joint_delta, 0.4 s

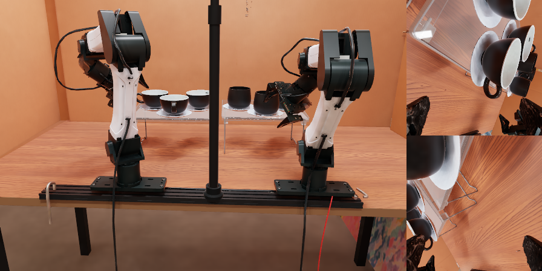R joints -3 53 41 -45 -33 58, 238 -172 191, 50 51 -70, -57 -41 -71, 95. L joints 36 74 60 -66 52 -11, 265 278 226, 55 -58 -60, 40 -45 80, 95. Camera -806 8 443, 95 5 -31, 5 -100 0

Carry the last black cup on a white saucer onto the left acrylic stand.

R244515548347336209501 L570442434465514531501
